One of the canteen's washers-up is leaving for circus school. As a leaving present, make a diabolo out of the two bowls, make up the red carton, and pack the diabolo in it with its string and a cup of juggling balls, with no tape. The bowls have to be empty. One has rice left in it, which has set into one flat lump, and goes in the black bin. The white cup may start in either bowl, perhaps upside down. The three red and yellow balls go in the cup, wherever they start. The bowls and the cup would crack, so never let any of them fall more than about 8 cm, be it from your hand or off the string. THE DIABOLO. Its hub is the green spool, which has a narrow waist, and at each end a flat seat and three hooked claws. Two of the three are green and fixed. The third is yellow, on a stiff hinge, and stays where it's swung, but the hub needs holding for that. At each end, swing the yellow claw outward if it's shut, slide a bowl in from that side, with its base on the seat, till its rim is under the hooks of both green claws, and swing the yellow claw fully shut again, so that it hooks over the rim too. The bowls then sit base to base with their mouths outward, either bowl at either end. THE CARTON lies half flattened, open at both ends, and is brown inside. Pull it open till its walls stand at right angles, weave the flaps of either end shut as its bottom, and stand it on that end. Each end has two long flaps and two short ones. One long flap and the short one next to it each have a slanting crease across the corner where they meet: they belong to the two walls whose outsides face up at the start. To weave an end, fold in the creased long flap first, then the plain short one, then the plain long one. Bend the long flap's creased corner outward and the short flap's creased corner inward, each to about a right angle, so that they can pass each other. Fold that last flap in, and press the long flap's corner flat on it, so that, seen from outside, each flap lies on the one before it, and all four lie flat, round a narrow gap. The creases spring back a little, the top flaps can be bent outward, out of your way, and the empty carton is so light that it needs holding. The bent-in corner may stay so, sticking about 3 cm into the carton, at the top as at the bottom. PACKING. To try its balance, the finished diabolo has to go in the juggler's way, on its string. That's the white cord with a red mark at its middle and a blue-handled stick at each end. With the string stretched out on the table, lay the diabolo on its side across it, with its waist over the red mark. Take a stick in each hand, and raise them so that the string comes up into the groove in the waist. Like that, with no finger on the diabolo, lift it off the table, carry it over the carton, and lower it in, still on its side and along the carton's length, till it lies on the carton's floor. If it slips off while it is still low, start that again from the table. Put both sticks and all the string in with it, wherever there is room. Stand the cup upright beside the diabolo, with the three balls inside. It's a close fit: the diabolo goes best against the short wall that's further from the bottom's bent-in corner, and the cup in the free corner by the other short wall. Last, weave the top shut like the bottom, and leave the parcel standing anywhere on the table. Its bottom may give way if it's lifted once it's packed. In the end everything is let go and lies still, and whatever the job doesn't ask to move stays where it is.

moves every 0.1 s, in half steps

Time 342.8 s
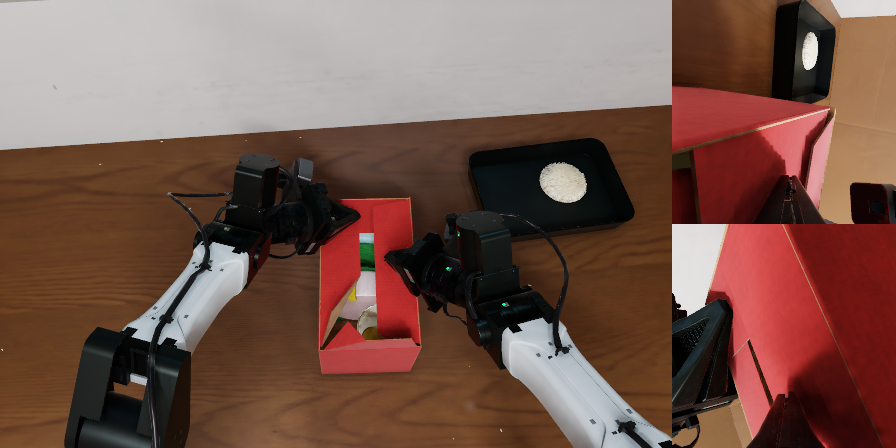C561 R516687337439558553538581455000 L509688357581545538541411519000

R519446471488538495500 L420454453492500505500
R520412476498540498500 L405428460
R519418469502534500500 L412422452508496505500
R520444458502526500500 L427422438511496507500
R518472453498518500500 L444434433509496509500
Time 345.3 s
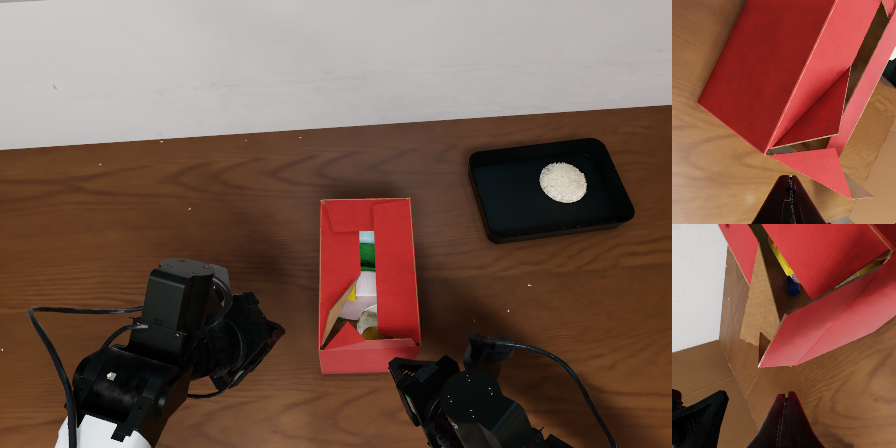C561 R514672295448557563527582449000 L483673307551574543558433547000

R506560504493506491500 L493506485
R506560504493506489500 L493506485
R508554503493506489500 L493506485
R510546503493506489500 L495504488
R510542501493506491500 L497502492
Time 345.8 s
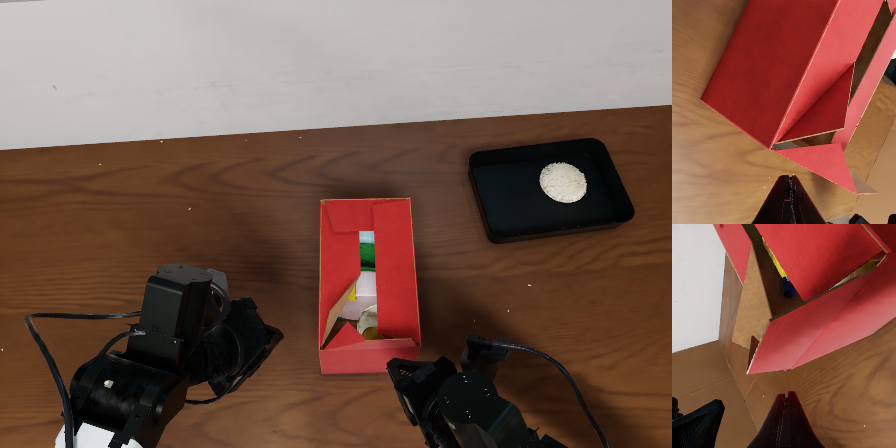C561 R514674295447557563526582449000 L483674306551574543558433547000

R508542501493506491500 L498502496
R508542501493506491500 L498504496
R508544501493506491500 L498504496
R508542501493506491500 L498504496
R508544501493506491500
R510542503493506491500
R508542501493506491500
R508542501493506489500
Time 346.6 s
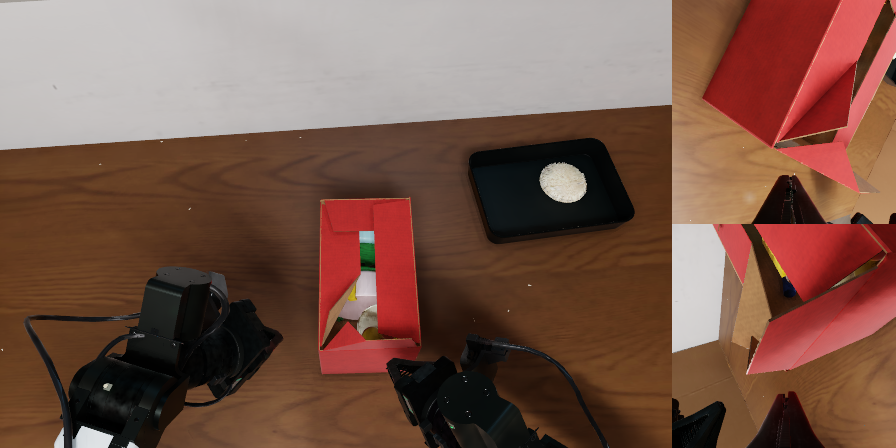C561 R514674295447557563526582449000 L482674305551575543558433547000

R508542501493506489500
R510542503493506491500
R510540503493506491500
R510542501493506491500
R508542501493506491500
R508542501493506491500
R508542501493506489500
R508542501493506491500
R510542503493506491500
R510542503493506491500
R508542501493506491500
R508542501493506491500
R508542501493506491500
R508542501493506491500
R508550519493506491500
R507550537495508492500
R506540549495506492500
R502528546497500494500
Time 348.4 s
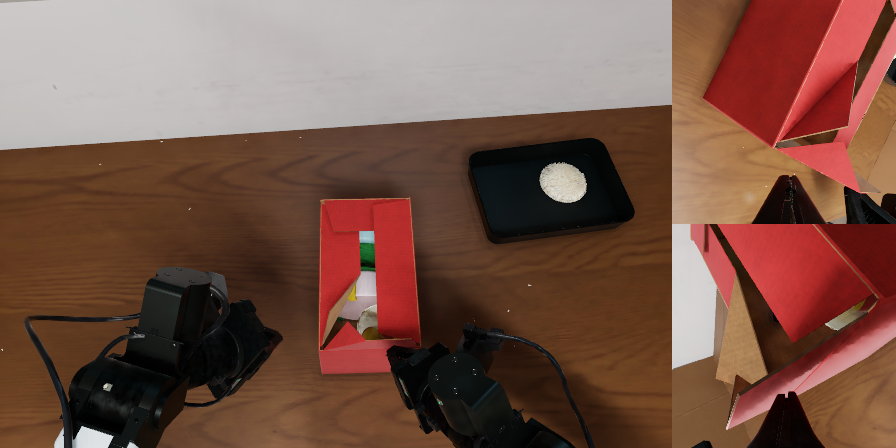C561 R515680302452560565526580446000 L482674305551575543558433547000

R500518548496498496500
R498506550
R496508552
R493504556504494498500
R494510548504496498500
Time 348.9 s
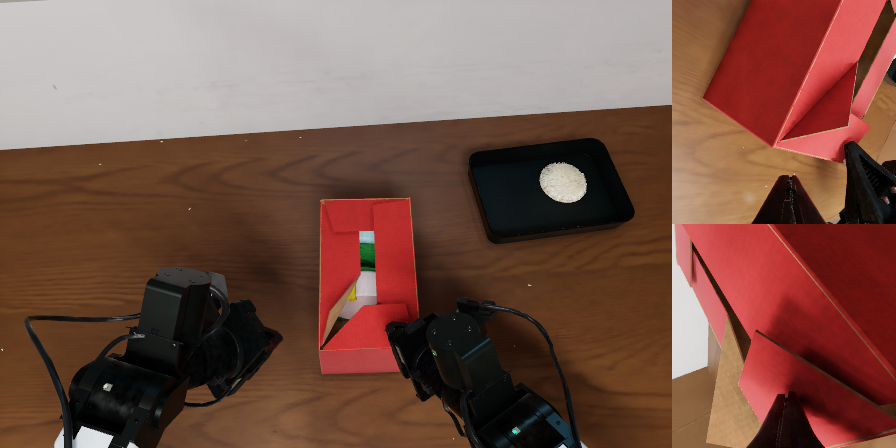C561 R515685312453561564526579444000 L482674305551575543558433547000

R495518534502496498500
R498522524
R499518512
R502526504
R502530500
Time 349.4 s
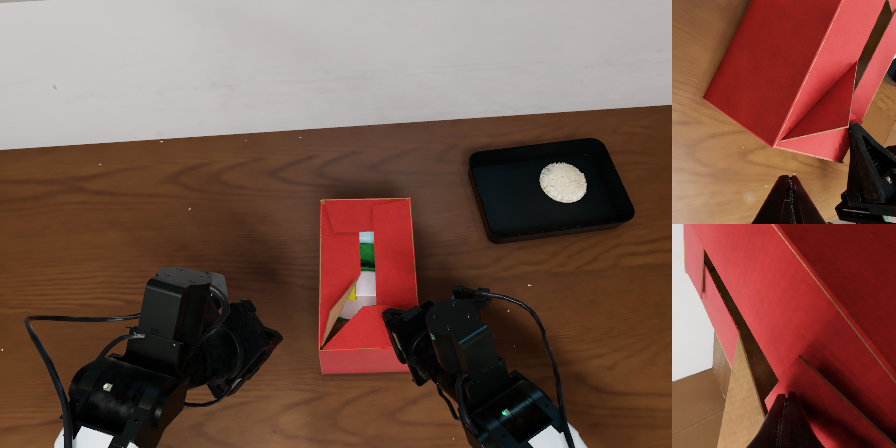C561 R514686316452559565526580446000 L482674305551575543558433547000

R504536498496498496500
R504542494494498496500
R504546494493498493500
R506550495493498493500
R507544493493498493500
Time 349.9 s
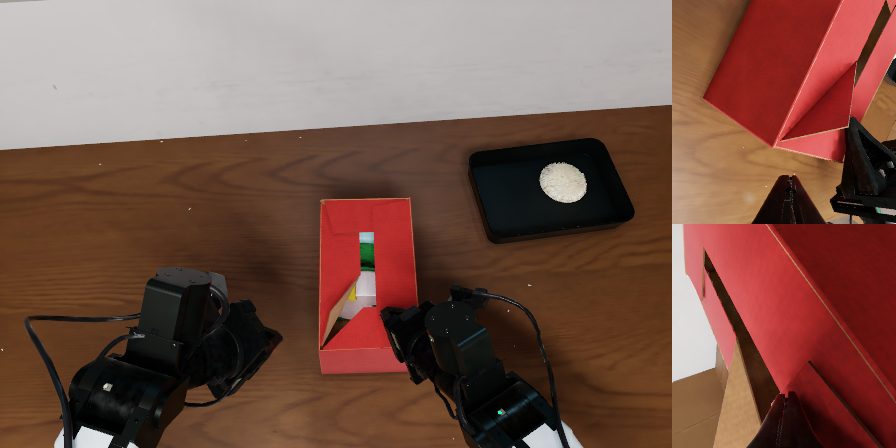C561 R513687317451557566525582448000 L482674305551575543558433547000

R507542491491498493500
R507542489491498493500
R507540491491498493500
R509542489489498493500
R509540489489498493500
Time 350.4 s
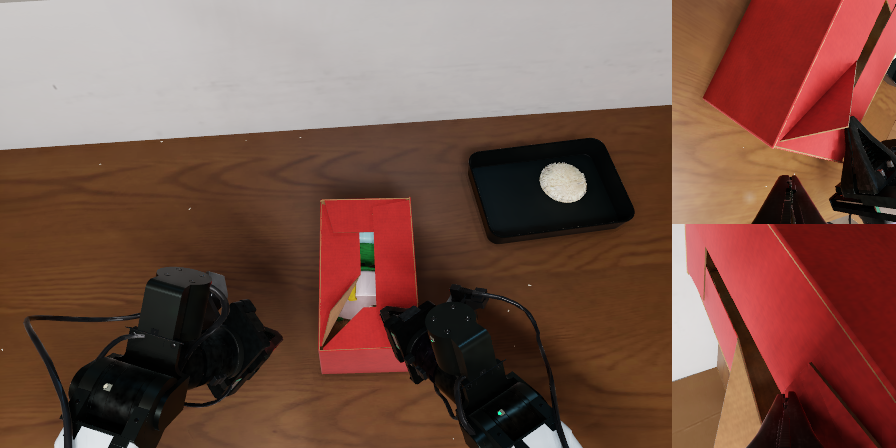C561 R513687317451556567525582449000 L482674305551575543558433547000

R507540489489498493500
R507540489489498491500
R507540489489498491500
R507540489489498491500
R507540489489498493500
R507540489489498493500
R507538491491498493500
R509538491491500493500
R509538491491500493500
R520512480491500493500 L512510519500502500500
R531486469491500493500 L525520536500504502500
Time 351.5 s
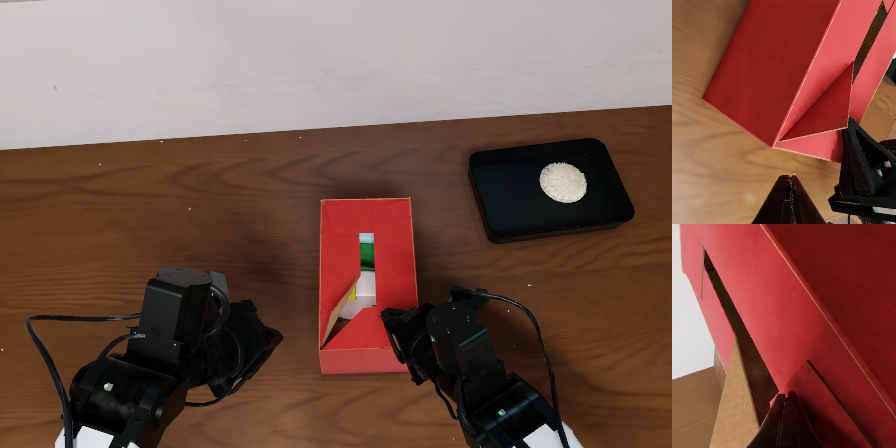C561 R515688316452558565526581447000 L483675306551574543558433547000

R533468469492500495500 L530526545
R534448473498500498540 L532528551496504504500
R536430477504498500540 L533518557500506502500
R536426479506498503540 L535510559504506500500
R544438478506496503531 L534502547504504500500
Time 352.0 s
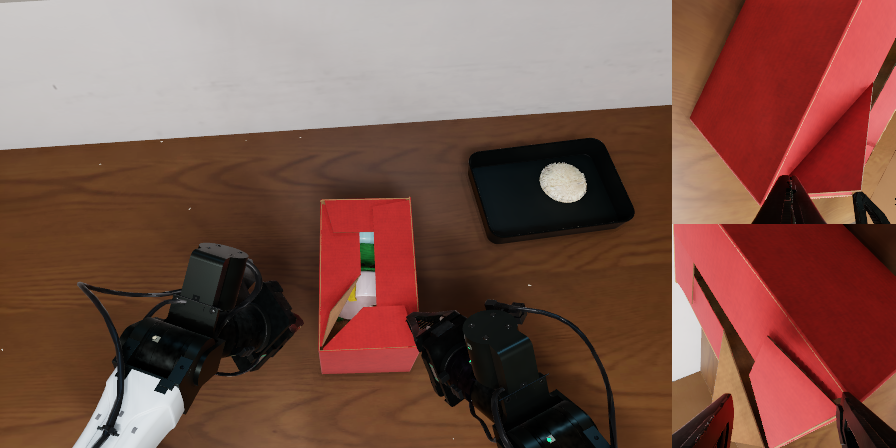C561 R525682308456565562528576441055 L489683313550578538561437548000

R552434478510494503522 L533496535506504501500
R558430475512494505507 L533492531506502499500
R531432487516490505500 L524490528
R529432484518488506500 L522488520
R540438477514488503500 L523484514
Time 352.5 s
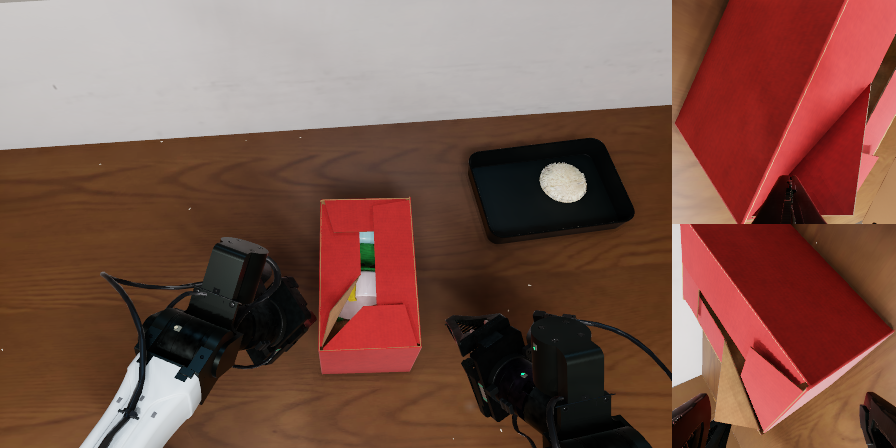C561 R538677303457566562526574438070 L493684315551578537562437547000

R555434471514490503500 L529482513
R530434482518486502500 L523482514
R500444496520482502500 L525482512506498499500
R486454501518482502500 L531480509506498499500
R488464501514488501500 L538482505506498497500
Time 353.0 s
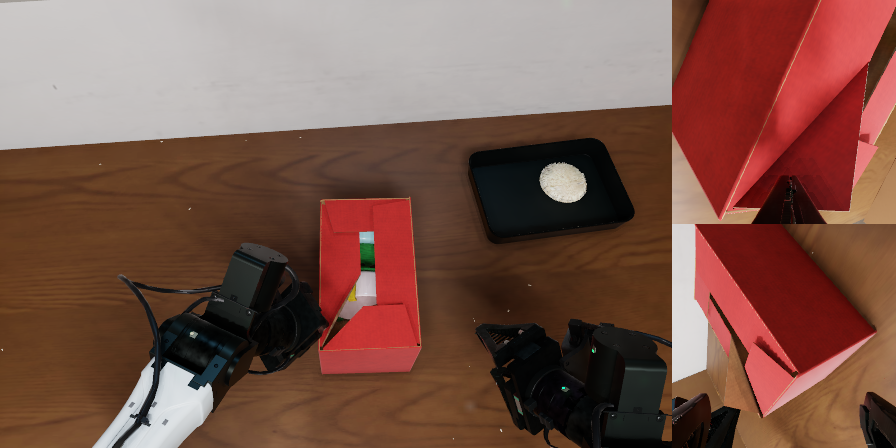C561 R544673299455564562527576441070 L497684313550578536563438546000

R492466503512494501500 L540484505506498497500
R494466503512496501500 L536494503504498496500
R496468504510496501500 L534502501
R496468504510496501500 L530514501
R496466504510496501500 L524528496
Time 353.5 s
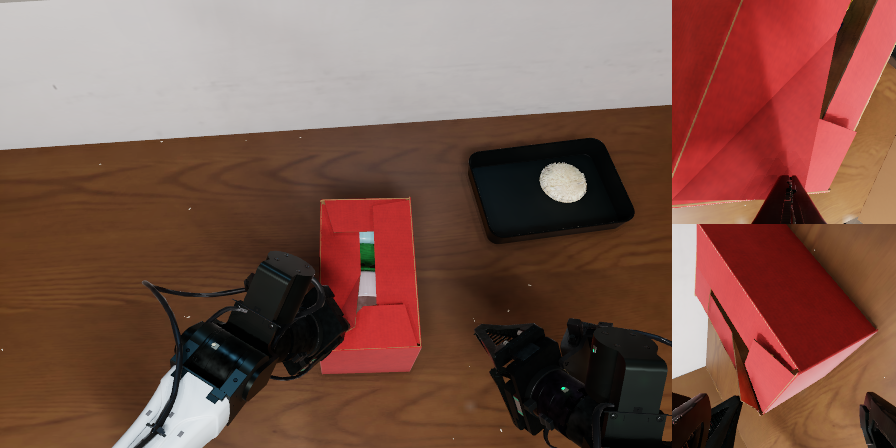C561 R544673299454564562528576442070 L505683312552576539562435543000

R496468504510496501500 L514530497
R496466504510498501500 L506524501
R496468506510498501500 L506530504
R496468506510498501500 L506542504
R496468506510498501500 L506548503
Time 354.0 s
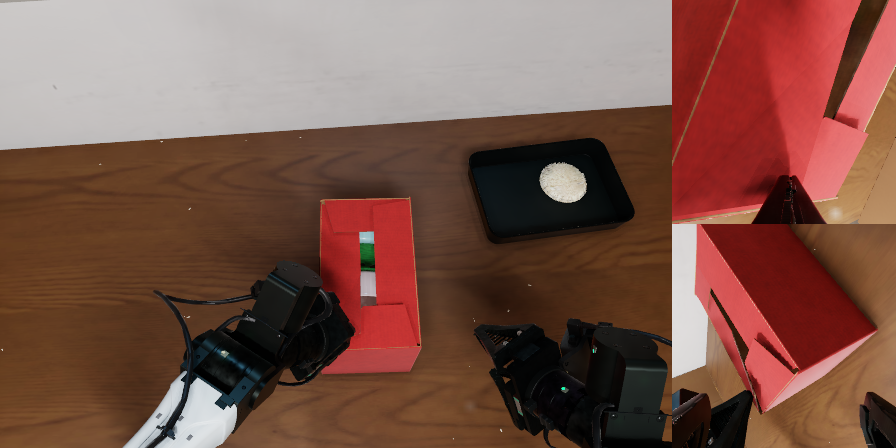C561 R544673299454564562528576442070 L506686311553575540561434543000

R497468506510498501500 L502542502496498504500
R497468506510498501500 L502540502496498504500
R496474504508498501500 L500542502496498506500
R496478502508498501500 L500544502494498505500
R496478502508498501500 L500546502494498505500
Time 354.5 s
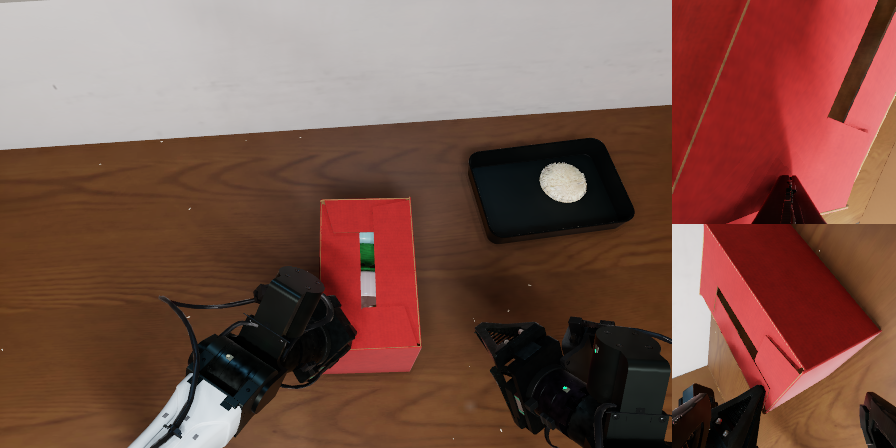C561 R544671299454563563528577443070 L507689312553574541560433543000

R498478502508498501500 L500548500494500505500
R498480504506498503500 L498552498493500507500
R496480504506498503500 L496552498491500507500
R496478502508498501500 L496552496489498509500
R498478502508498501500 L495552494489498509500
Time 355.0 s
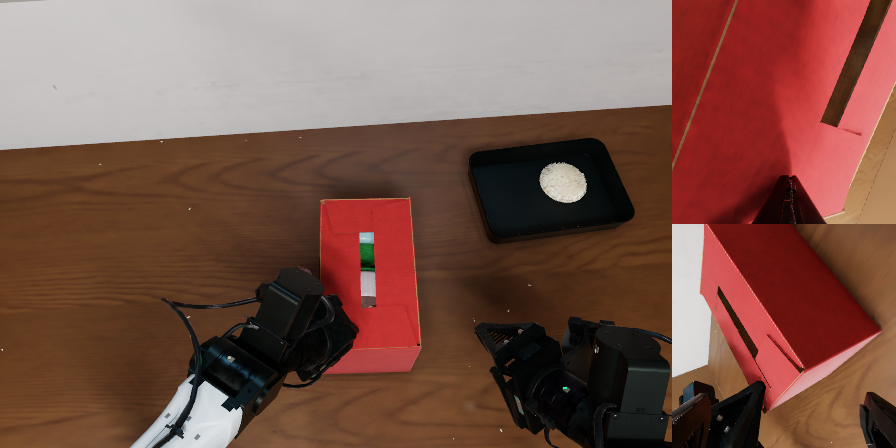C561 R544671299454563563528577443070 L508689312555572542559431541000

R498478502508498501500 L495552494489498509500
R498480504506498501500 L495552494489500509500
R498480504506498501500 L495550494489500509500
R498478502508498501500 L495550494489500509500
R498478502508498501500 L495550494487498509500
R498478502508498501500 L495552494487498509500
R498480504508498501500 L495550494489500509500
R498480504506498501500 L495552494489500509500
R498482502506498501500 L495552494489500511500
